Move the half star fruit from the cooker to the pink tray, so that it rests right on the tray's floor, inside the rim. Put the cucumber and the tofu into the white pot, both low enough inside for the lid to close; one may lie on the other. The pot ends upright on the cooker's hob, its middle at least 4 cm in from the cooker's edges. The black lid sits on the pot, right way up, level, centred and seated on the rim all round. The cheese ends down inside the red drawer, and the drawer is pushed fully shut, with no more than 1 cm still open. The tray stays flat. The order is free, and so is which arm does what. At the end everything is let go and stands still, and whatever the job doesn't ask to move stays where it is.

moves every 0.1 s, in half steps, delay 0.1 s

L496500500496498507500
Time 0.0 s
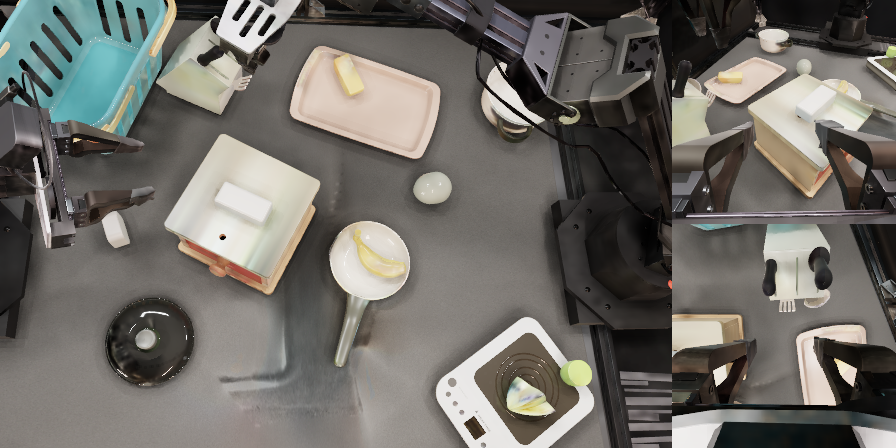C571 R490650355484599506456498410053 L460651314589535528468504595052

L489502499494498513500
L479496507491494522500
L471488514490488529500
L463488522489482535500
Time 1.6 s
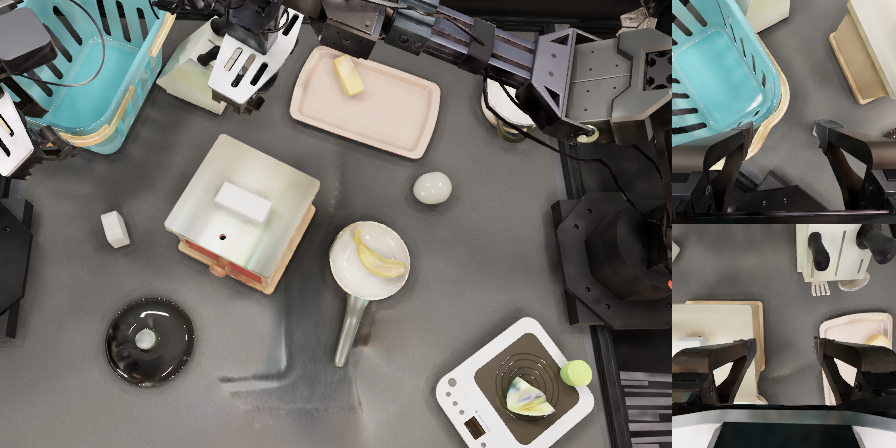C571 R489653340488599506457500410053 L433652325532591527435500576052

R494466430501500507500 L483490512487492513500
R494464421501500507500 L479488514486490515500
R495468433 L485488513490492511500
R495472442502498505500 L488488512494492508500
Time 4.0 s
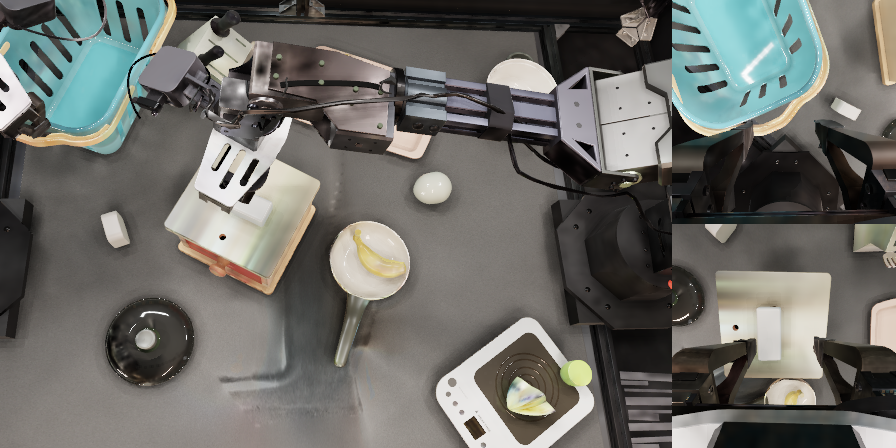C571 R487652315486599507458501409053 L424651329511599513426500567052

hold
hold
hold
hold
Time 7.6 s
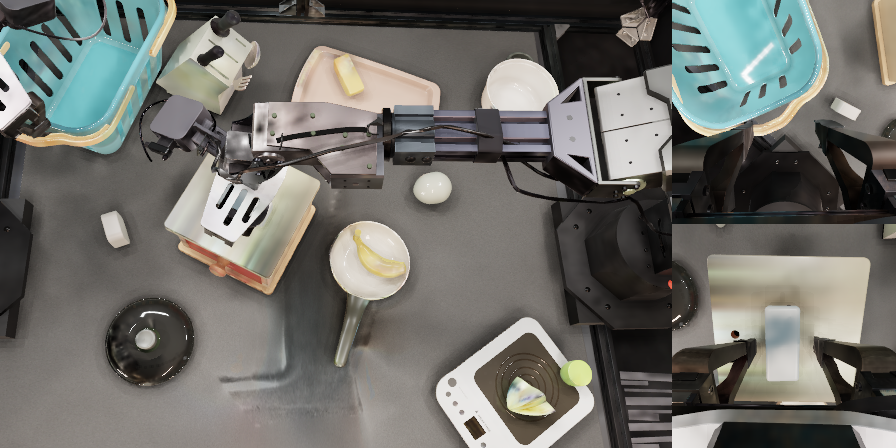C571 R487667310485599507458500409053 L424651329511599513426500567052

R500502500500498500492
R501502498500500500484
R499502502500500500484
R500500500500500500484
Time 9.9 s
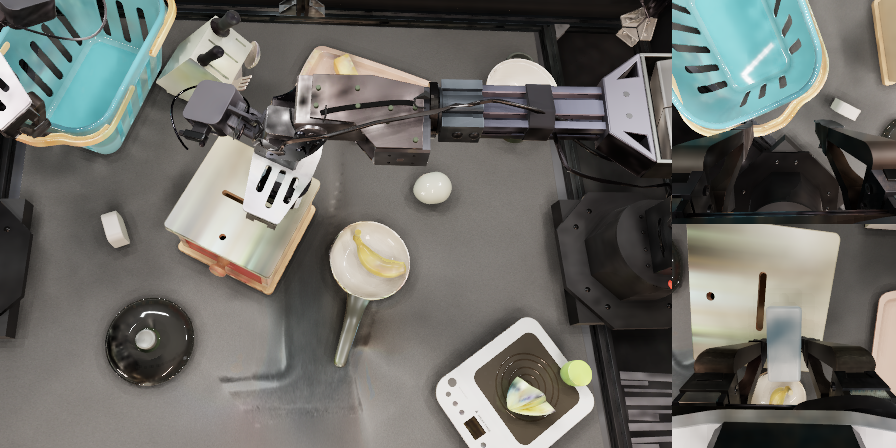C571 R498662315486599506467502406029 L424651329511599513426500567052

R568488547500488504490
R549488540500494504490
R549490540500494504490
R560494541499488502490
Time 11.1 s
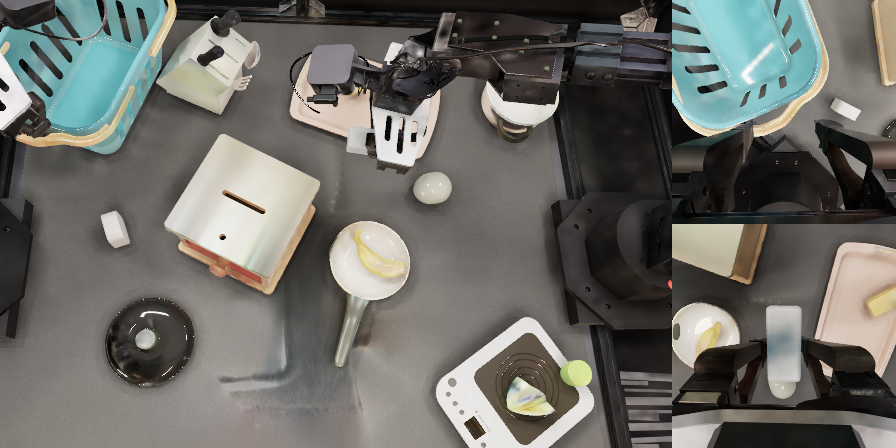C571 R528663331484599503490501400029 L424651329511599513426500567052

R570502544499490502490
R551502536
R551504532500494500490
R559506534500488500490
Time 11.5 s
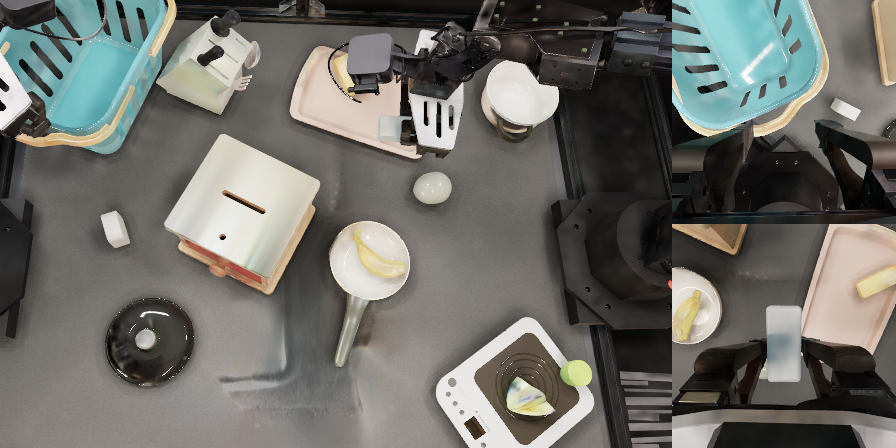C571 R538664337484599502497501400029 L424651329511599513426500567052

R571506542499488502490
R552504535
R553504533497496501490
R559508534498490499490
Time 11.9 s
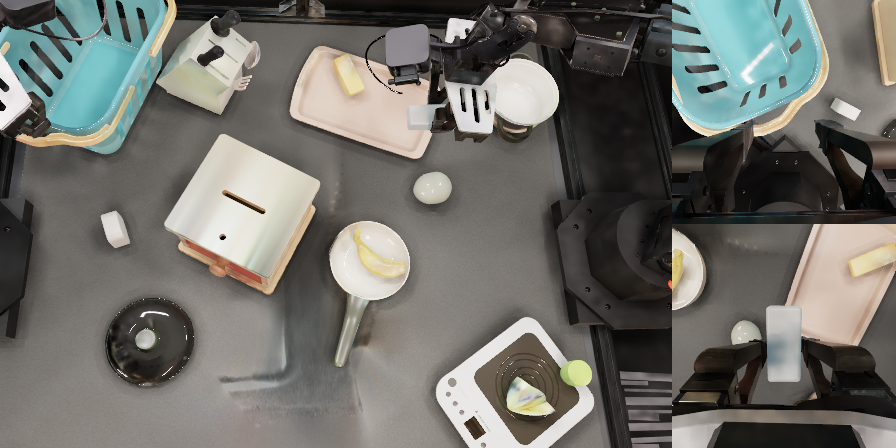C571 R548664342483599501506502400029 L424651329511599513426500567052

R571508542498488499490
R553506533
R552506530498496499490
R561510530496490498490
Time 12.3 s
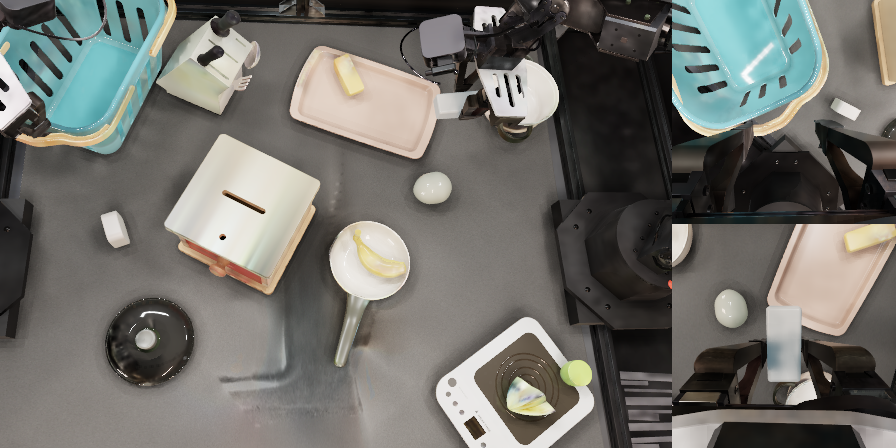C571 R558665348483599500513502401029 L424651329511599513426500567052

R574510541496490498490
R556508530
R556508528497496501490
R561510530497490501490
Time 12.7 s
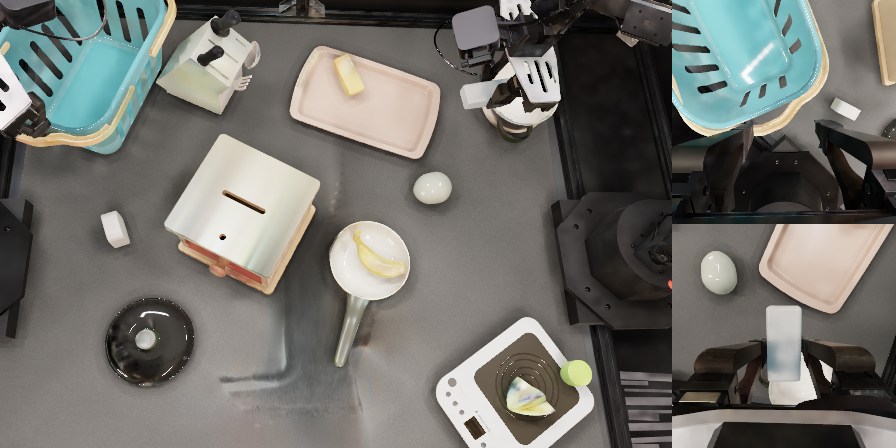C571 R569666354484599498521502402029 L424651329511599513426500567052

R574512539496490498490
R555510529496496498490
R550516525496494500490
R551522523496492500490
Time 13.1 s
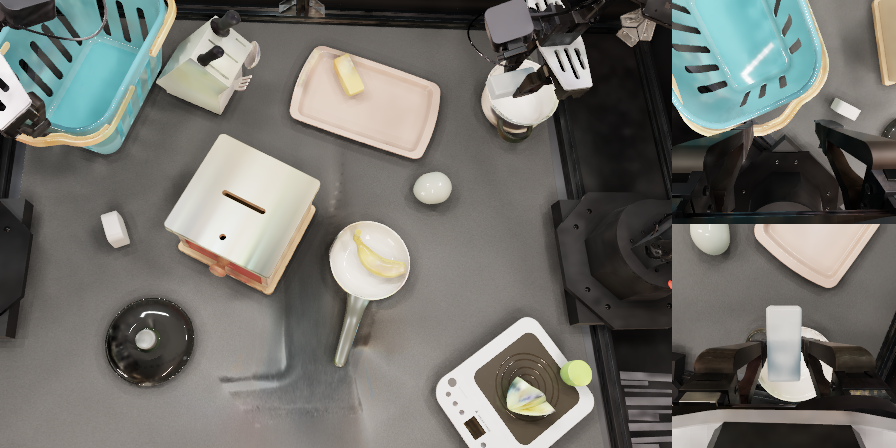C571 R579667359484599497529502404029 L424651329511599513426500567052

R556524528496494500490
R548524524494496499490
R533522514494498499490
R521526506494500499490
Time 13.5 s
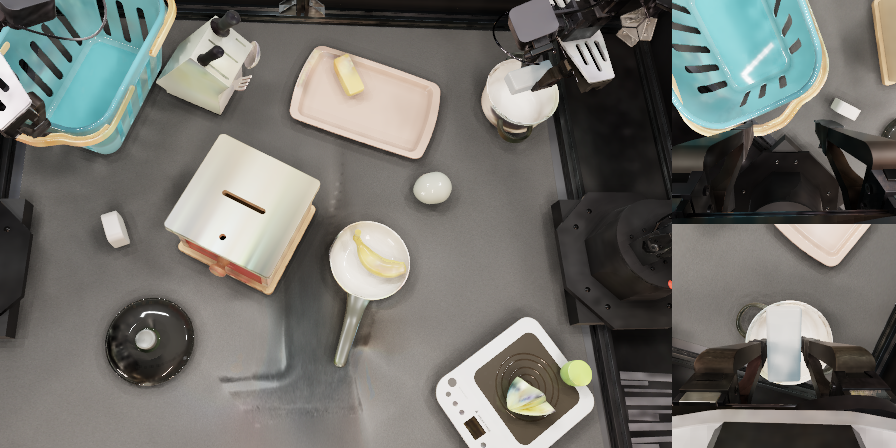C571 R587669363483599497534503406029 L424651329511599513426500567052

R514532503494502499490
R510532503494502499490
R511530501494502499490
R509528500
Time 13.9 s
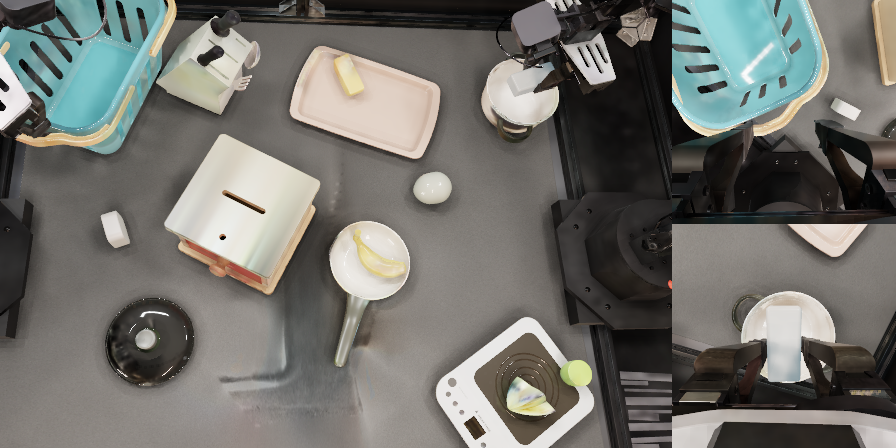C571 R588673364484599497536503407029 L424651329511599513426500567052

R509526500494502499490
R509526500494502499490
R509526500494502499490
R508520497496504500490
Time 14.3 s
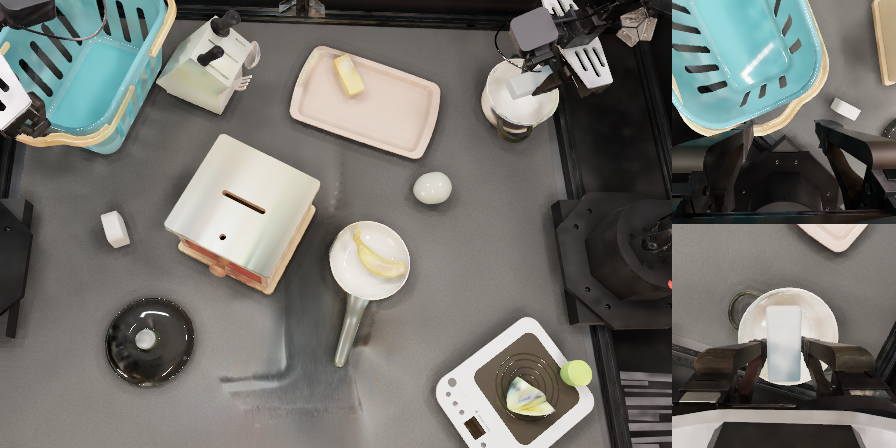C571 R589675365484599496537503407029 L424651329511599513426500567052

R508514497496504500490
R506510496493504501490
R505510498493504501490
R505508498494502499490
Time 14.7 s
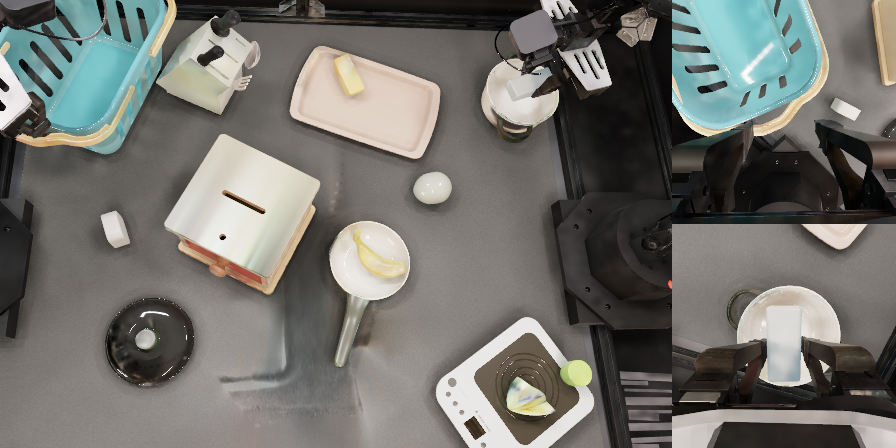C571 R590676365484599497536503407029 L424651329511599513426500567052

R504508497
R503506499
hold
hold
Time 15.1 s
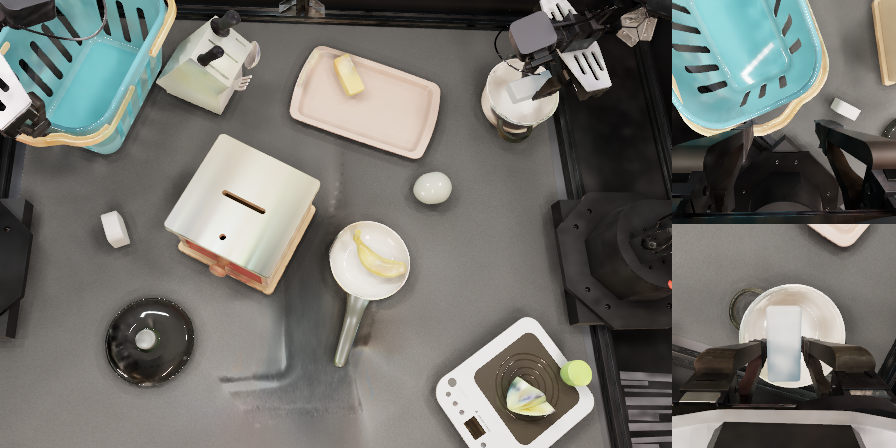C571 R590677364484599494536500407029 L424651329511599513426500567052

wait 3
R498502504
R498508504
R500512504
R499516502
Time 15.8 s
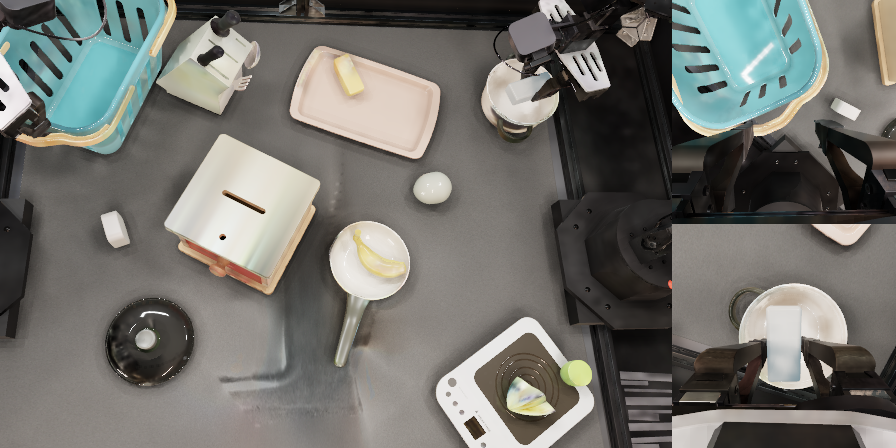C571 R590678364484599494536500407029 L424651329511599513426500567052

R500518500
R502518496
R503520495
R504522493
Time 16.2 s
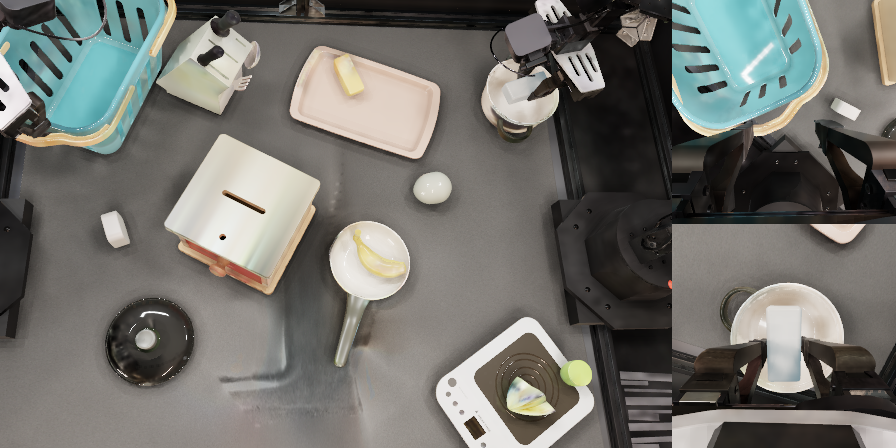C571 R590680366484599495536501407029 L424651329511599513426500567052

R506522492
R504520491
R504520493
R504522491
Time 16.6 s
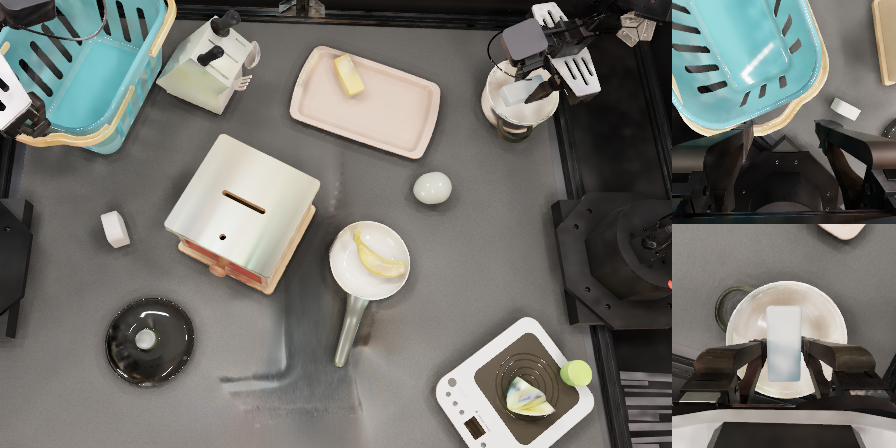C571 R590683366484599495536501407029 L424651329511599513426500567052

R504522493
R504522491
R504522491
R505524489
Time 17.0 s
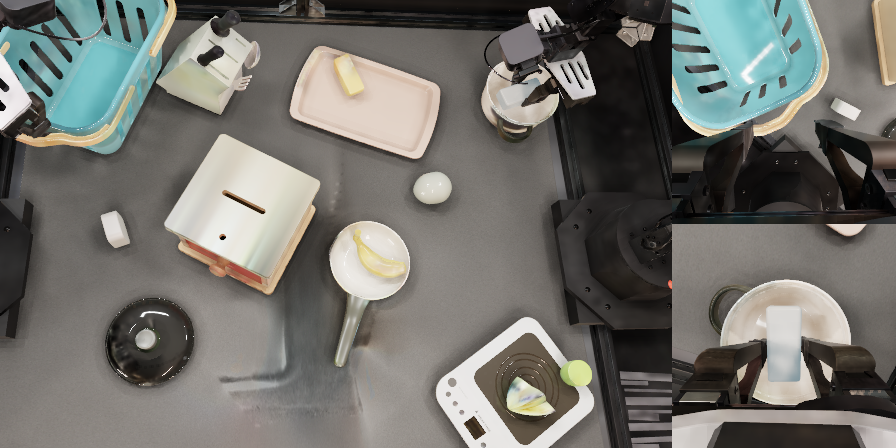C571 R590686366484599495536501407029 L424651329511599513426500567052

R505524489
R504520491
R504520491
R504522491
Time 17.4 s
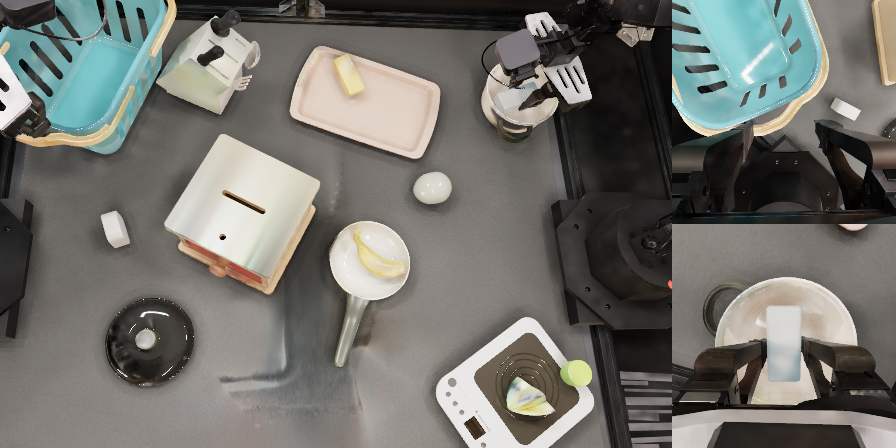C571 R590689366484599495536501407029 L424651329511599513426500567052

R504522491
R505520489
R505514489
R505508489
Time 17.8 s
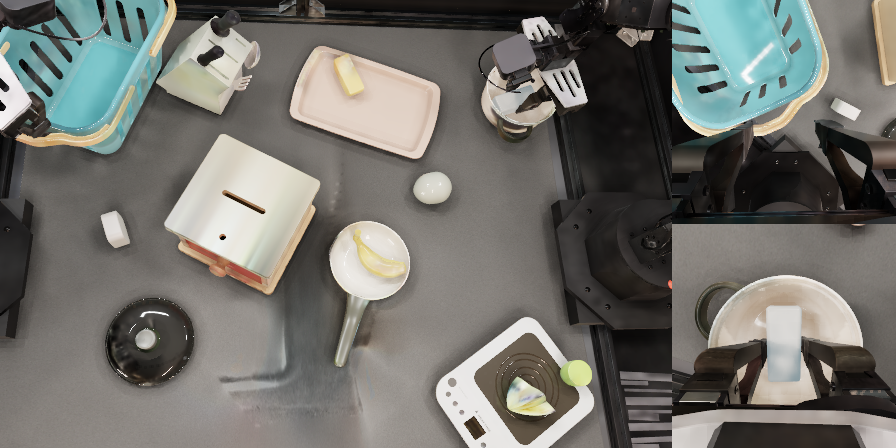C571 R590691366484599495536501407029 L424651329511599513426500567052

R505506489
R505506489
R505506489
R505506489
R504504493
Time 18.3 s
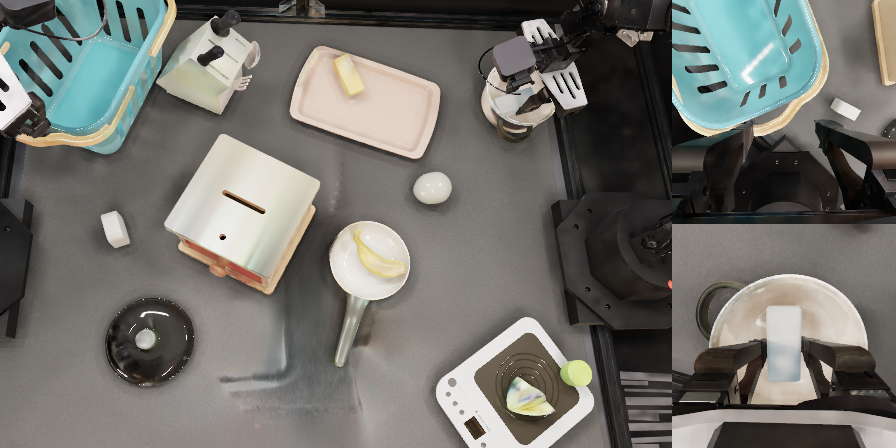C571 R590692366484599494536501407029 L424651329511599513426500567052

hold
hold
hold
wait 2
R500500500500500500514
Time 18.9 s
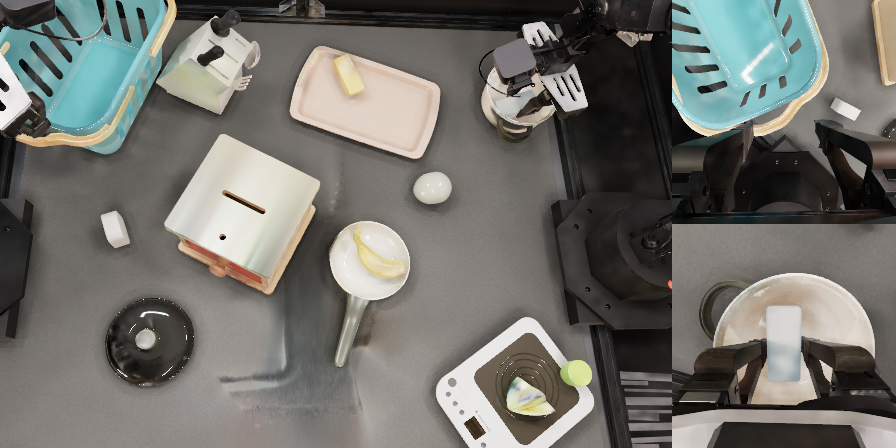C571 R590692365484599494535500407029 L424651329511599513426500567052

R500500500500500500509
R500500500500500500505
hold
hold
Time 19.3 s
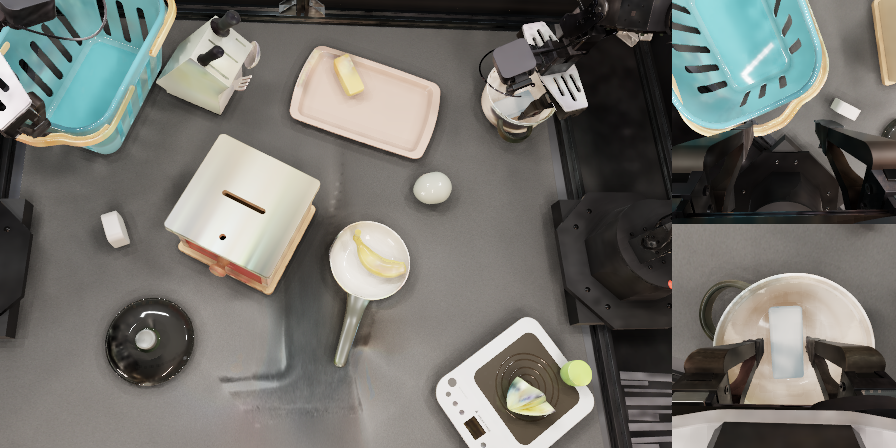C571 R590692365484599494535500406038 L424651329511599513426500567052

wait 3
R500478500
R501458498
R497418487502504501500
R494388486504510502500
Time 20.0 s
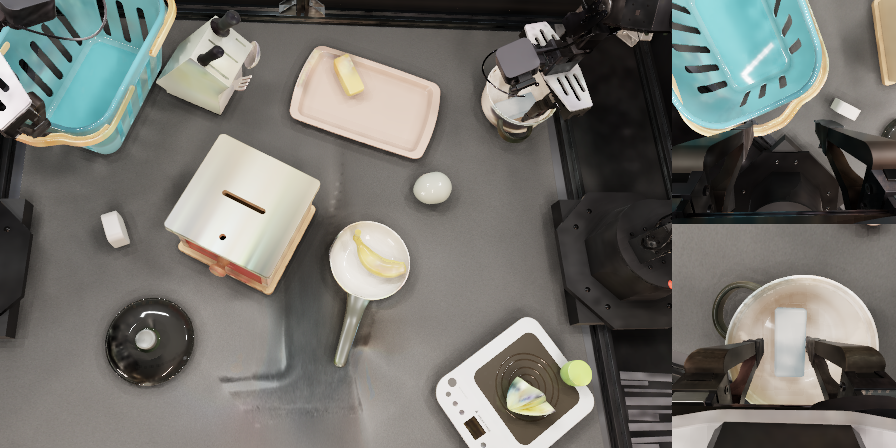C571 R591689363485598492535498406038 L424651329511599513426500567052

R489388454504516502500
R483402427504522502500
R482436415504522502500
R486466411502520501500
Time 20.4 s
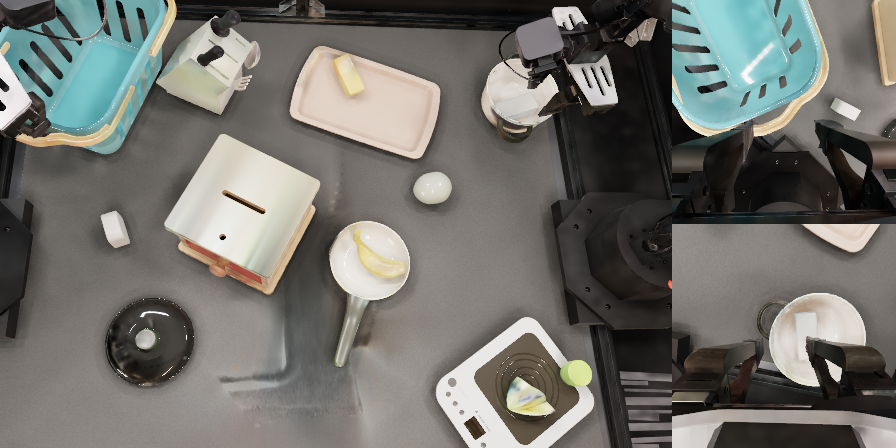C571 R589672354483598495523499403038 L424651329511599513426500567052

R490480417500520500500
R494488445500512500500
R492492445500512500500
R493492434500520500500
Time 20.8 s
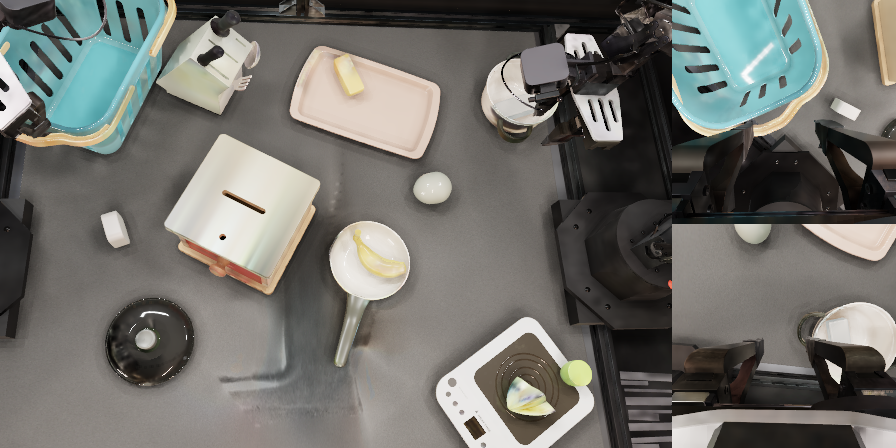C571 R588668342483598497512499401038 L424651329511599513426500567052

R489490419501520498500
R494492445501512498500
R494494445500510500500
R493492437498518499500
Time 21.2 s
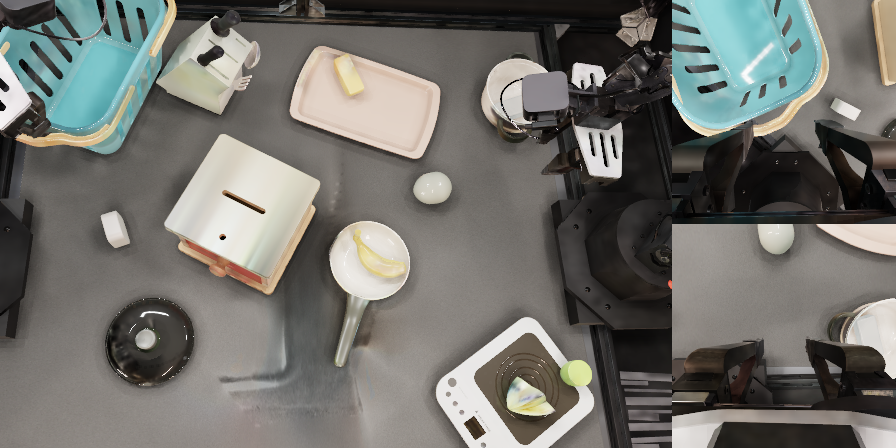C571 R586667330483599500500500400038 L424651329511599513426500567052

R490490421500518500500
R492494445501510498500
R493494447501510498500
R493492441501518498500
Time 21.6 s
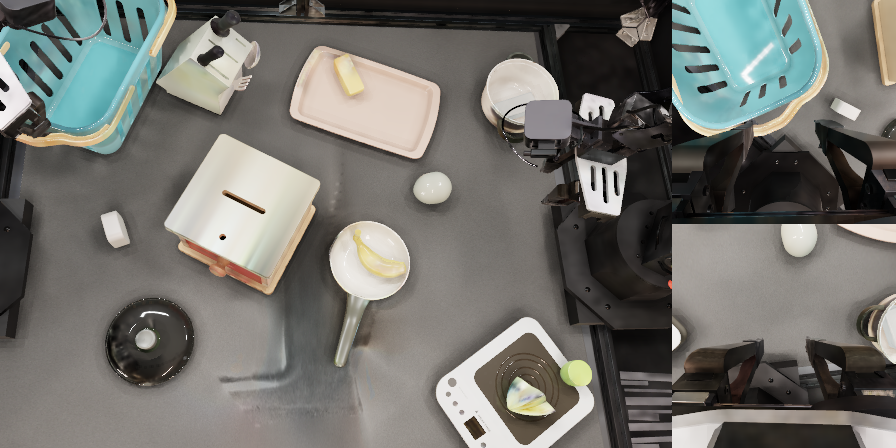C571 R585665319483599502488500401038 L424651329511599513426500567052

R490490421500518500500
R494494445501510498500
R493494447501510498500
R492492440501520498500
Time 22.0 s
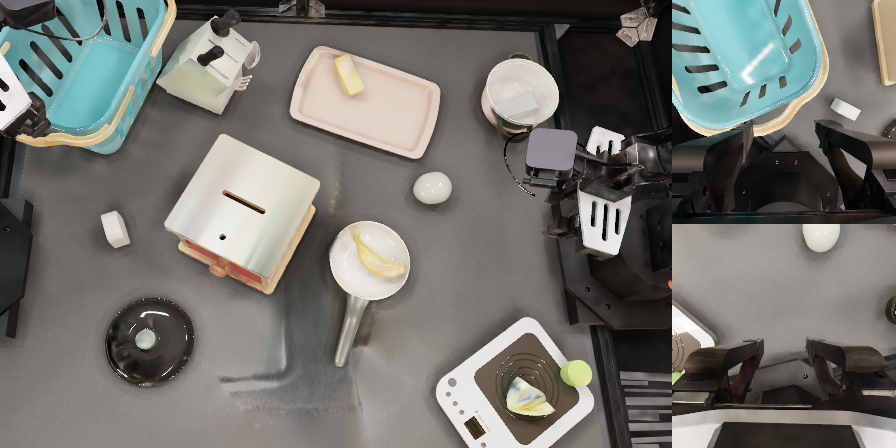C571 R584664308484599503477500403038 L424651329511599513426500567052

R487488422502518501500
R485486446504508502500
R482482446503510504500
R479482438501520503500
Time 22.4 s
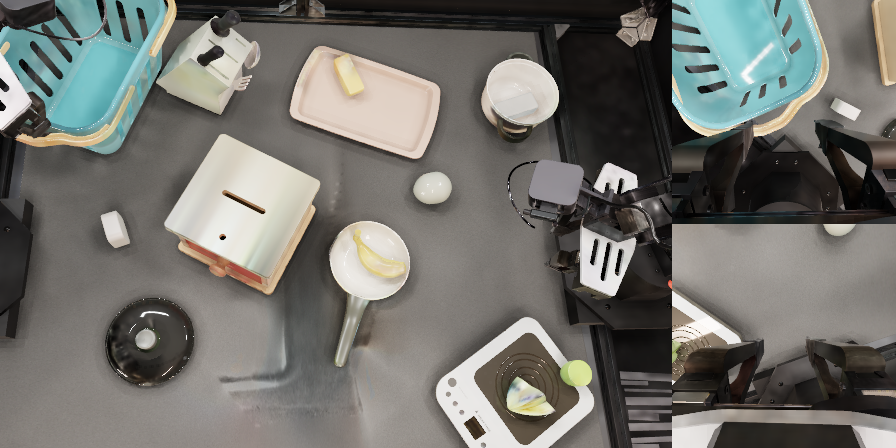C571 R584664297486599506466501406038 L424651329511599513426500567052

R479480425501518503500
R481484444501510503500
R481484453501510503500
R481484457501512503500
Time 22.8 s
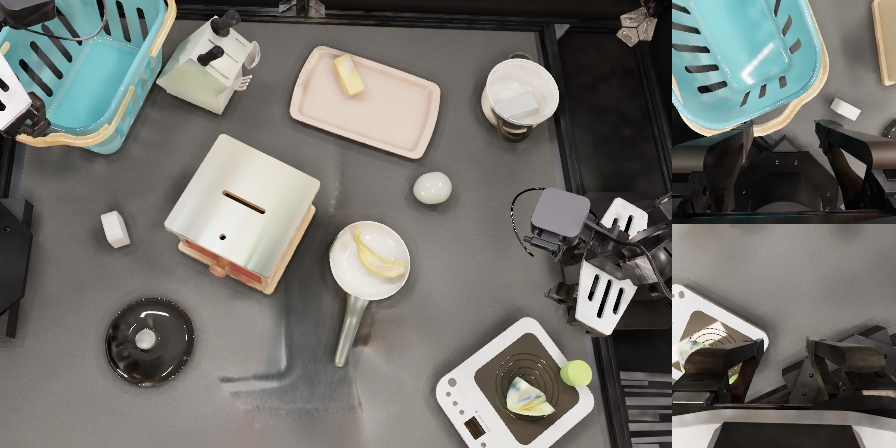C571 R583663287487599508457501410038 L424651329511599513426500567052

R482484455500510504500
R484486461500506504500
R485486468500506504500
R486488473501506503500
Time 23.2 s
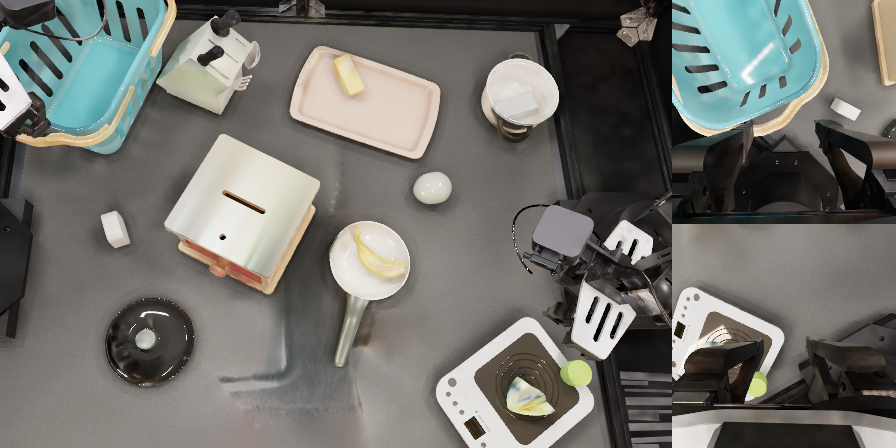C571 R582662281488599509451501413038 L424651329511599513426500567052

R485486477501504503500
R485486477500504504500
R486488478500504504500
R486488478500504504500
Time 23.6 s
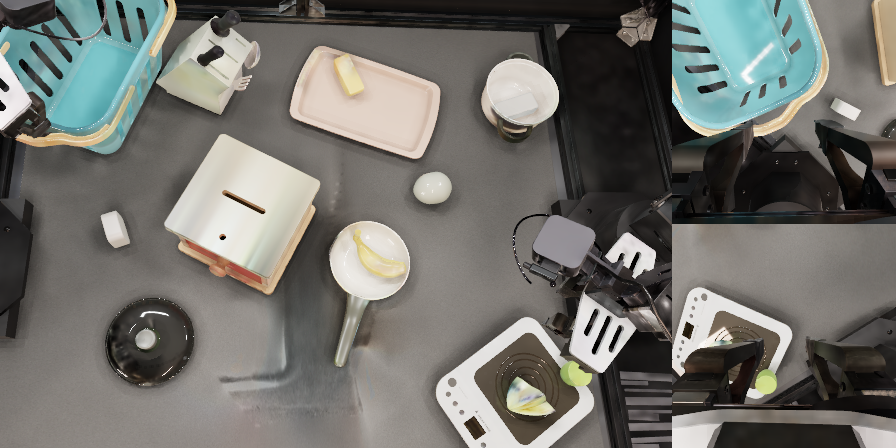C571 R581661278488599509448502415038 L424651329511599513426500567052

R487488482
R488488488
R489490490
R490490493
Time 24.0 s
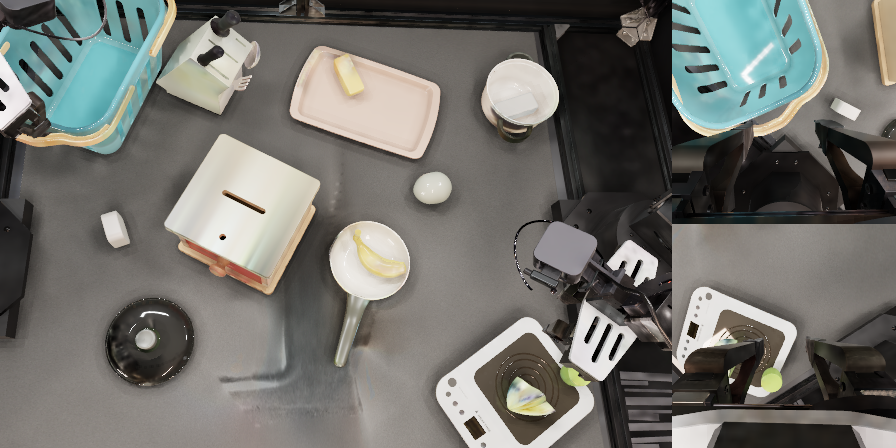C571 R581661276488599510447502415038 L424651329511599513426500567052

R487490494
R487490494
R491492496
R496496496
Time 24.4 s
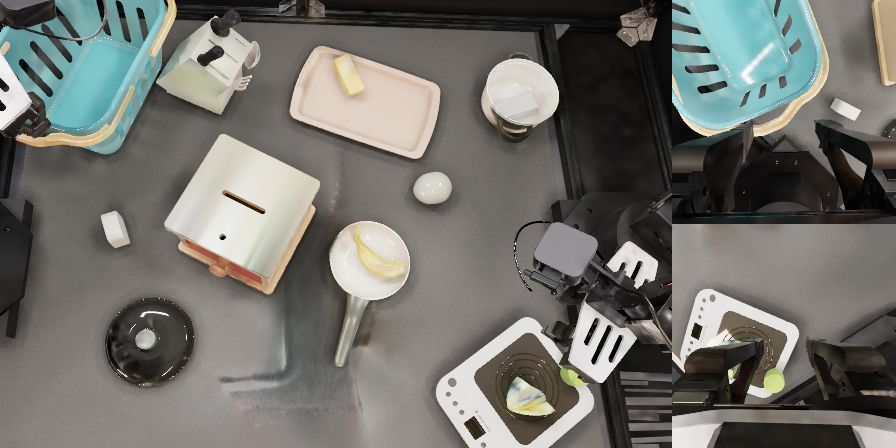C571 R580660276487599510447501415038 L424651329511599513426500567052

hold
hold
hold
hold
R498498481500506500514
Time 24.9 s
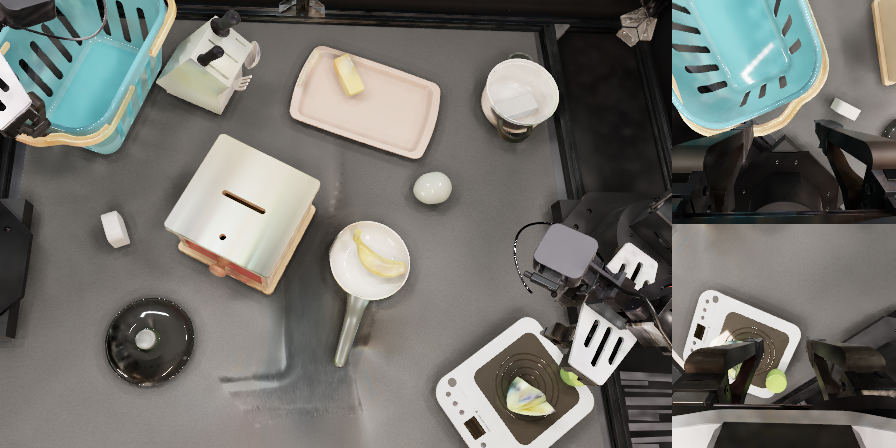C571 R580660275486599510447501415038 L424651329511599513426500567052

R496496462500512500514
R493498441500516500508
R492502427500518500500
R493504425500518500500
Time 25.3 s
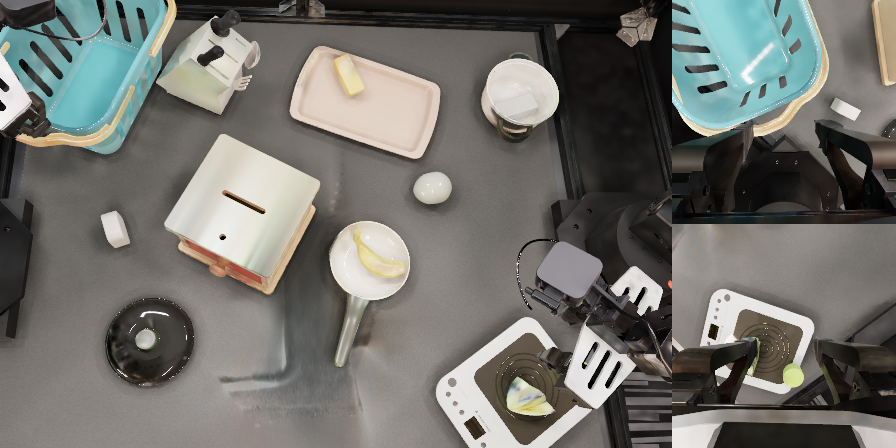C571 R579660268487599511439501421051 L424651329511599513426500567052

R493524434500516500500
R493546441500516500500
R494552450500514500500
R494558466500508500500
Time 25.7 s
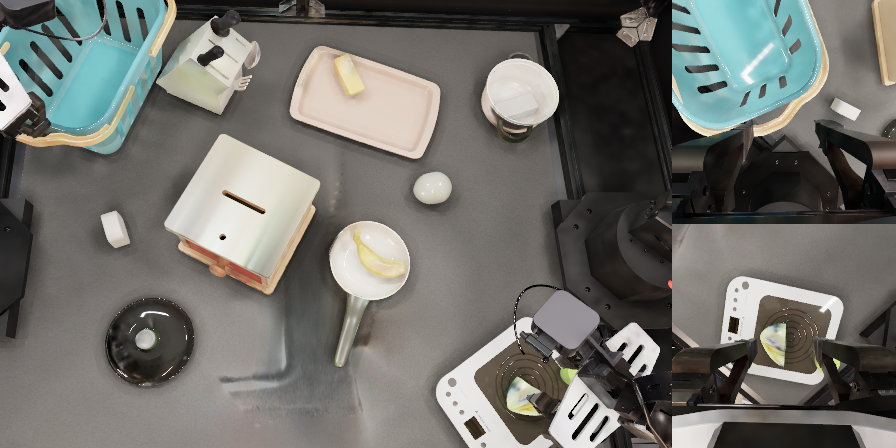C571 R577665256488598513431501428051 L424651329511599513426500567052

R498560481
R501554494
R504548504
R507542508
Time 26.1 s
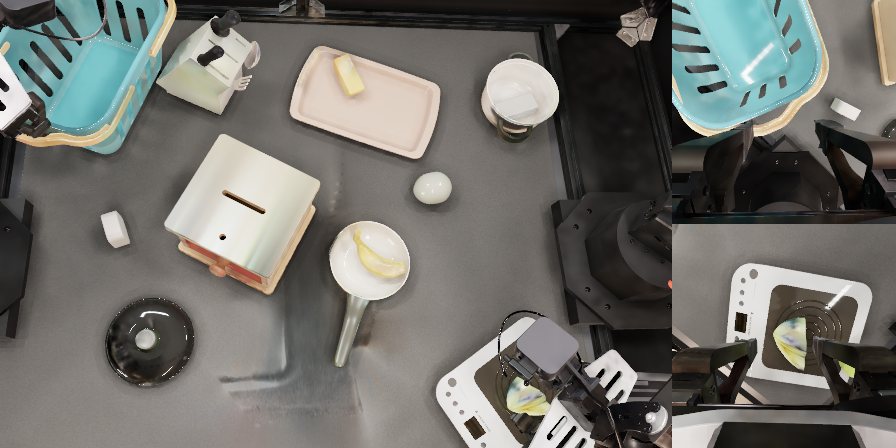C571 R576674252488599512429500430051 L424651329511599513426500567052

R506538510
R507534512
R509530513
R507520512
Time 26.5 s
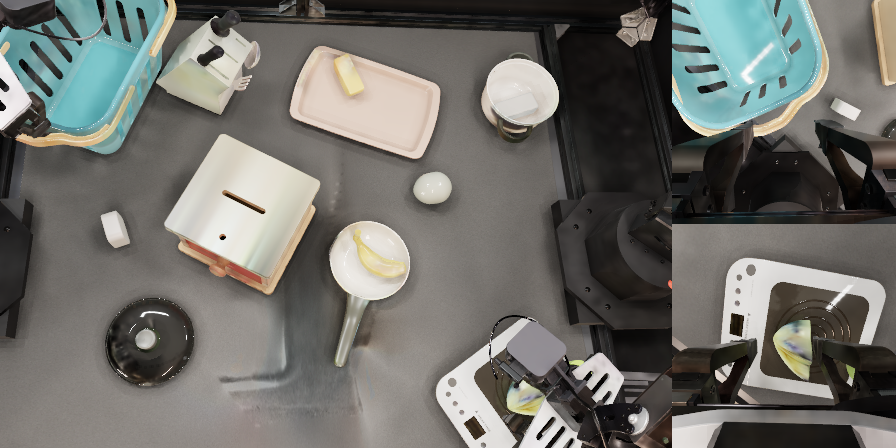C571 R576680251488598512429500430051 L424651329511599513426500567052

R508518511
R509520513
R507522512
R507522512
